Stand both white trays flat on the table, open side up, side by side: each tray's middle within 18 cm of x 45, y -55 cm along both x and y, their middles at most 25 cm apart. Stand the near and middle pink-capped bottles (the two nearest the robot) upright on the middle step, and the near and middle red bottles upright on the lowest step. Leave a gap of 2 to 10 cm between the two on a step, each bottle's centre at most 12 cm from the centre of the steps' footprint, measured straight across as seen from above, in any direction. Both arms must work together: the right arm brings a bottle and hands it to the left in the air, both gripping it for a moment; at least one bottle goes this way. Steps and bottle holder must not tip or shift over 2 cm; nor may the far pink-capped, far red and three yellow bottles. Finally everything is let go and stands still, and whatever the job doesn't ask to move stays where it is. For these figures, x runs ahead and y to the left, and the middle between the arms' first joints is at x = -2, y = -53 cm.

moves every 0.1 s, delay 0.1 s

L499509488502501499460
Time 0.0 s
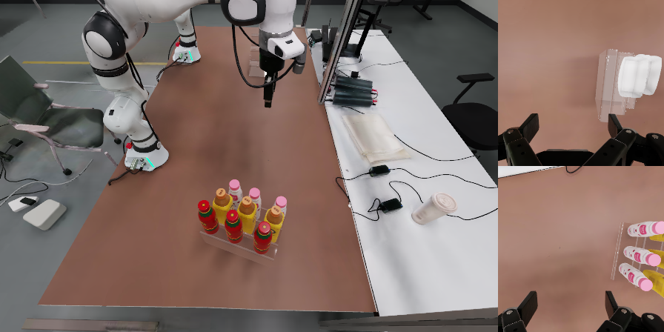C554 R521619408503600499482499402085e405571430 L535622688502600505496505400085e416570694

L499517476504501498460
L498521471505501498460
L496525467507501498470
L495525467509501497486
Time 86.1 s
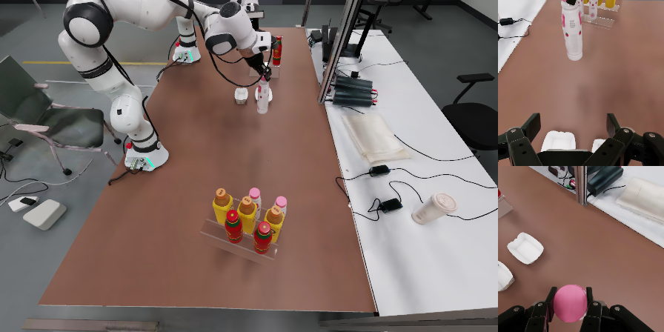C554 R521645487540585534564500423040e383566437 L508651552507571430400502492081e440586695

R500496538501483499490 L508523468500507502500
R501497531501485499490 L509524474500506502500
R499497535501484500490 L509524481501504502500
R498496538501483500490 L510525488
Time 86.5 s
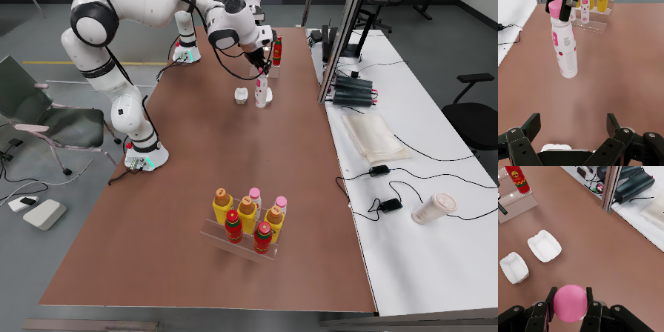C554 R519644498533585541577500437040e386567438 L508651545502570429400501497081e443590691

R499497532501486500490 L510525493
R498496536501485500490 L509525496
R496497539501483500490 L508524496
R497497535501485500490 L508525496
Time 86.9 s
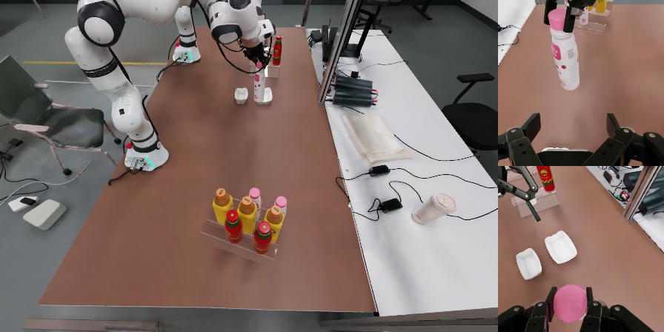C554 R516642508525585546588500452040e389567440 L508651543502570429400500498081e444591689

R496497537501485500490 L508525496
R496498535501486500490 L508525496
R496498533501486500490 L508525496
R499499526502490500490 L507525496
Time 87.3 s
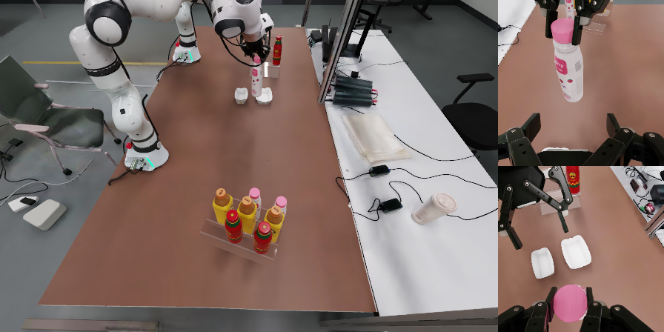C554 R513641518517585549594500467040e392568442 L508651543502570429400500498081e444591689

R500499522502492500490 L506522495
R501499518501494500490 L504517495
R500499516501495501490 L503513497
R500499515501496501490 L502511498
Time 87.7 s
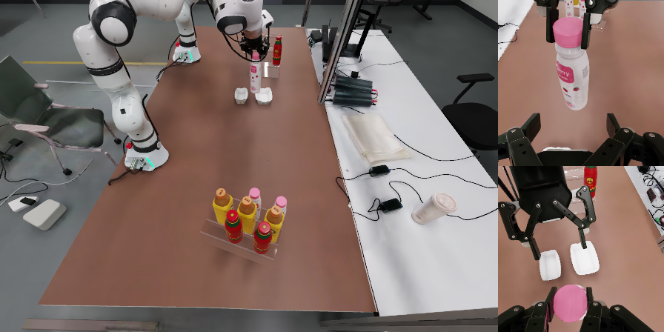C554 R511641525511585551598499479040e395569444 L509654543501571429400500499081e446594689

R501500513501496501490 L502510499
R502500512501497500490 L501510499
R502501511501497500490 L501511499
R502501511502497501490 L501511499
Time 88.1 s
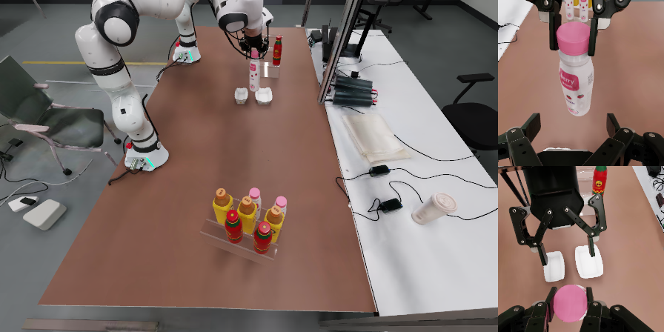C554 R510640529508585551599499485040e396569445 L510654543501570429400500499081e446594688

R502501509 L501511499
R503501506 L501511500
R505501504 L501510499
R504501503 L501507499
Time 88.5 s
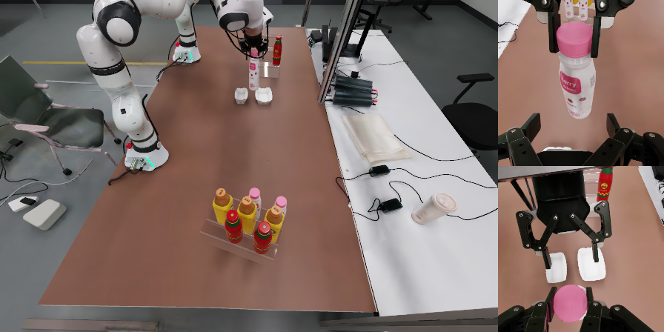C554 R509640531506585552599500488040e397569445 L510655543501571430400501500081e447594688

R504501503 L501504499
R504501503 L501502499
R504501503 L501502499
R504501503 L500502499
R504501503 L500503499
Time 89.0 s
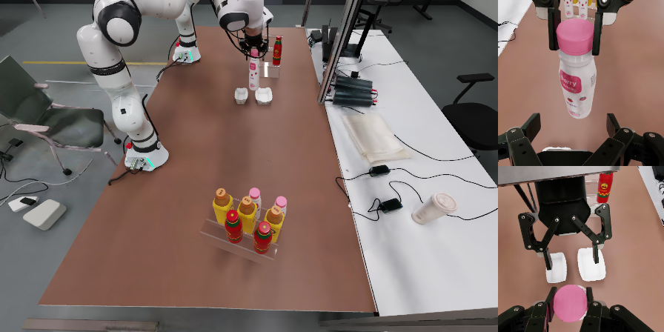C554 R509640531506585552599500488040e397570445 L510656543500571429400500500081e447595688

R504501502 L500503500
R504501500 L500503500
R504500499 L501503500
R503500498 L501503500
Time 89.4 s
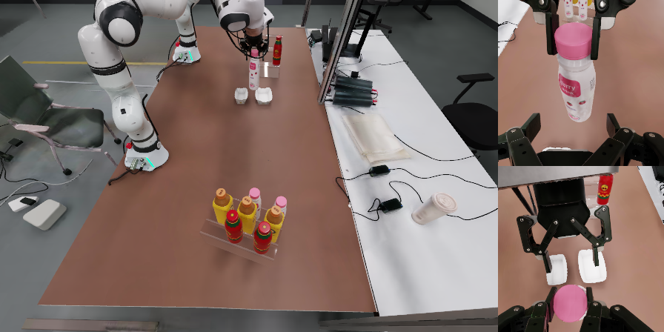C554 R509640532506585553599501488040e398570446 L510656542500571429400500500081e447595688

R502499498 L501503500
L500503500
L500503500
L500502500
L500502500
hold
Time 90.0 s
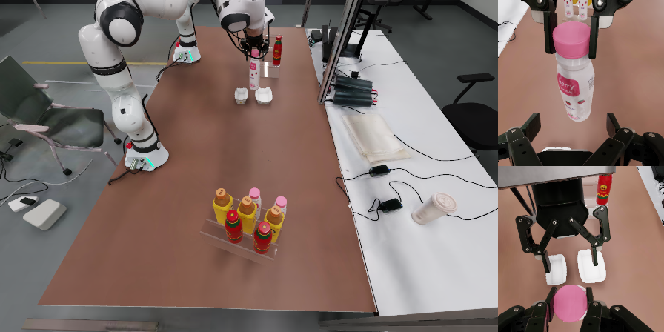C554 R510640532506585553599501488040e398570446 L510657542500571430400500500081e447595688

hold
hold
hold
hold
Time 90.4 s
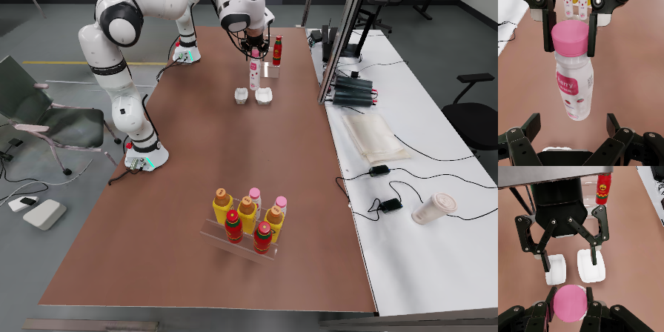C554 R510640531506585553599501488040e398570446 L510657543500571430400500500081e448596688

hold
hold
hold
hold
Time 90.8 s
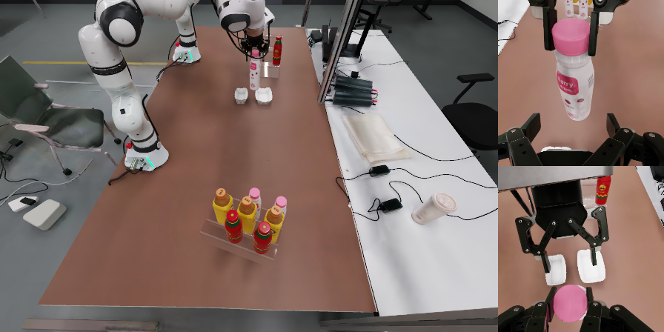C554 R510640531506585553599501487040e398570446 L510657543500571430400500499081e448596688

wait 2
L500500491
L501500482
L501500473
L501500468
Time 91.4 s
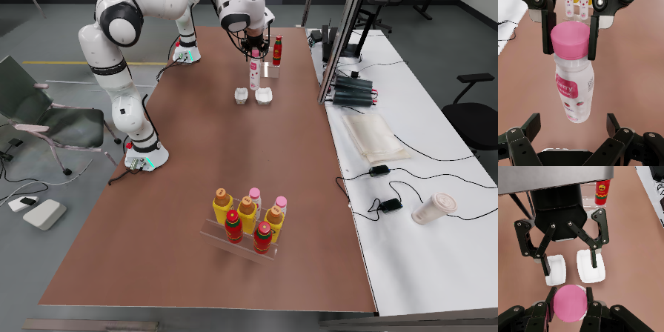C554 R510640531506585553599501487040e398570446 L510657540500571430400500499081e448596686

L502500476
L503500478
L505500482
L505500484
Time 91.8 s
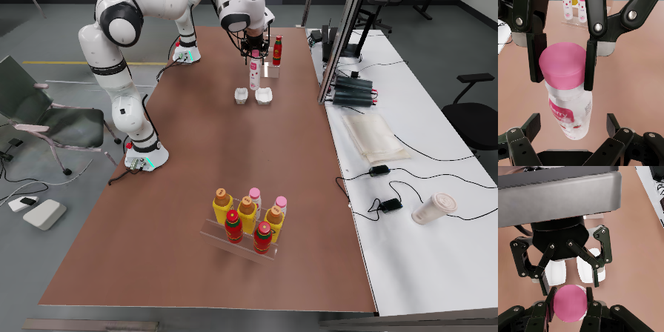C554 R510640531506585553599501487040e398570446 L509657532500571430400500499081e448599679

L504500488
L503499489
L503499490
L503499490
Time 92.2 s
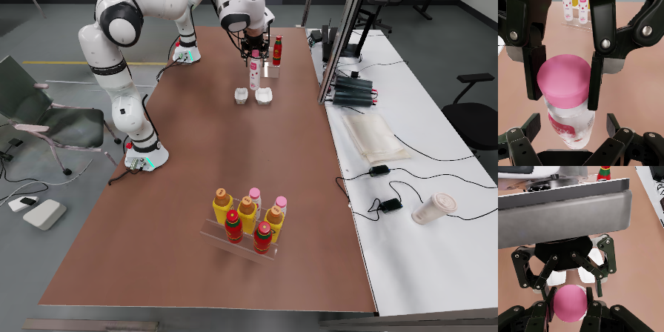C554 R510640531506585553599501487040e398570446 L510657528500571430400499499081e449601676

L503499490
L503499489
L503499490
L503499493
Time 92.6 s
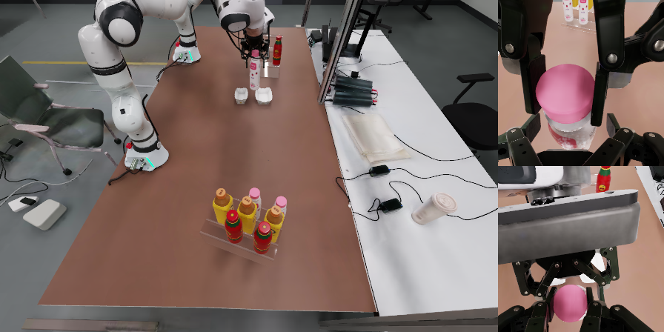C554 R510640531506585553599501487040e398570446 L510658525500571430400499499081e449603673

L502499496
L502499498
L502498500
L502498500
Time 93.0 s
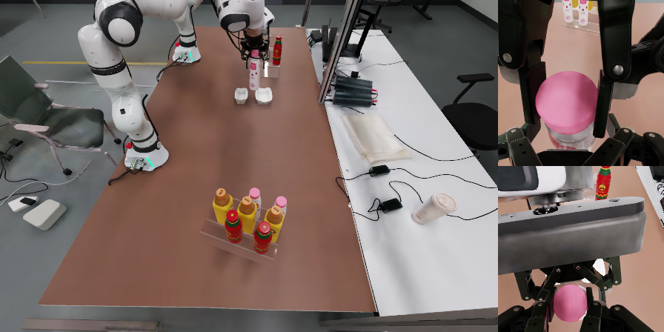C554 R510640531506585553599501487040e398570445 L510658524500571430400499499081e449604672

L502498500
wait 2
L501499500499500499460
L501499500499500499460
L501499500499500499460
L501499500499500499474
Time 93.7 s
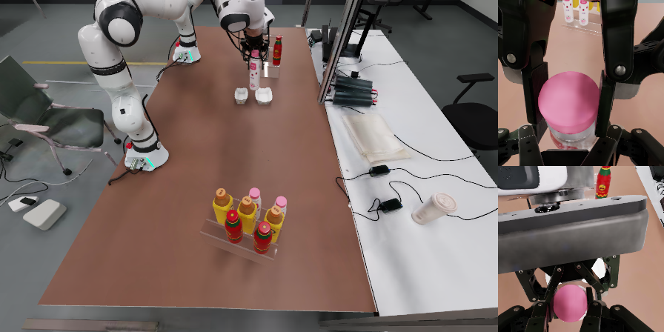C554 R510640531507585553599501487040e398570445 L511657524500571430400499499061e449604672

L501499500499500499483
L501499500499500499484
L501499500499500499484
hold
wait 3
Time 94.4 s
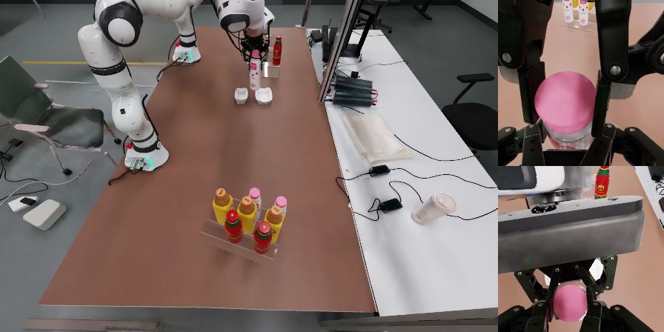C554 R510640531507584553599500486040e398570445 L510657524500571430400499499056e449604672

R498500501
R498500501
R498500501
R498500501
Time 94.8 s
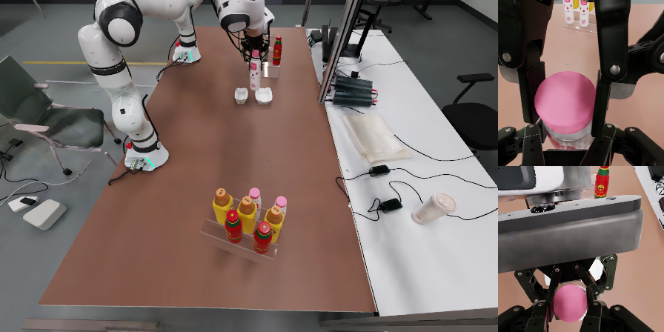C554 R510640531507584553599500486040e398570445 L511657524501571429400500499056e449604672

R498500501
R498500501
R498500501
R498500501
R498500501
R498500501
R498500501
R498500501
R498500501
R498500501499500500522
R498500501499500500522
R498501501499500500522
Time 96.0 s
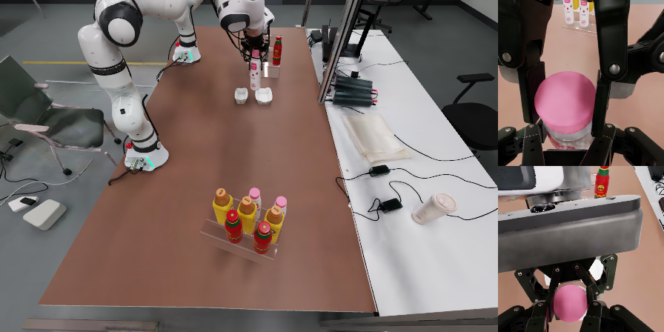C554 R510640531507584553599500487042e398570445 L511657524501570429400500499056e449604672

R500501500499500500518
R505503496 L499498499
R507505494 L498498498
R508506494 L498498498
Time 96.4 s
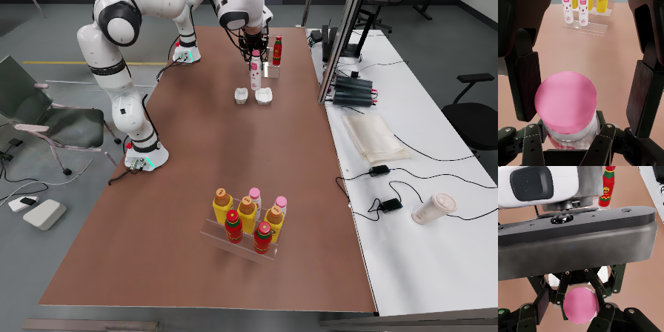C554 R508639533505585553599501488062e397570446 L511658524501571429400501500056e449604672

R508506494 L498498498
R508506494 L498498498
R508506494 L498498498
R508506494 L498498498
R508506494 L498497498
R508506494 L499497498
R508506494 L499498498
R509494485 L499497513
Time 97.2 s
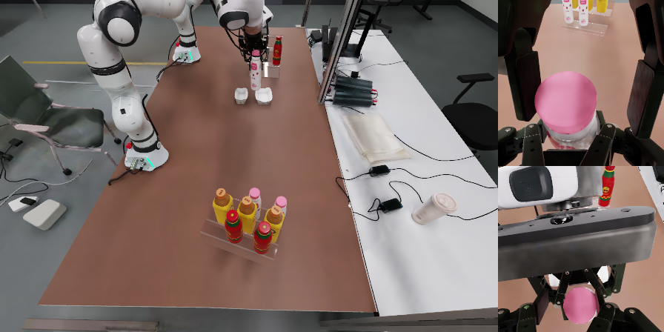C554 R508639533505585553599501488062e397570446 L511658524501571429400501500056e449604672

R509483476499502499500 L499497528
R507476474 L498496537500498501490
R509476467500504499500 L497494547501497501490
R512480462500505500500 L494492552501497500490
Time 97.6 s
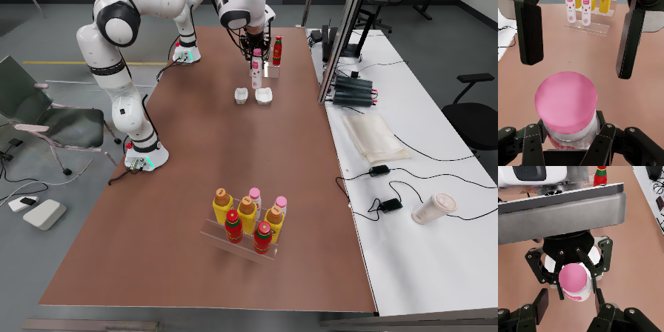C554 R511636527508585553599501485062e397569444 L513658530501570429400500498056e450602677

R516485458500506500500 L491491554501496500490
R512491466499505501500 L489492543501497500490
R514494466499505501500 L489492543501495501490
R515495465499506500500 L490491543501494501490
